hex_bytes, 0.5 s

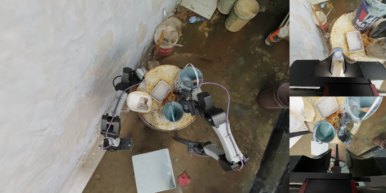R 306 970 120, -15 90 42, 91 -4 41, 50. L -29 1090 342, 62 61 50, 64 -1 -77, 26. Camera 1317, 0 98 19, 100 0 0

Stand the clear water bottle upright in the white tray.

8008008008008008006BCAA18D76CC80A8037FBFFF
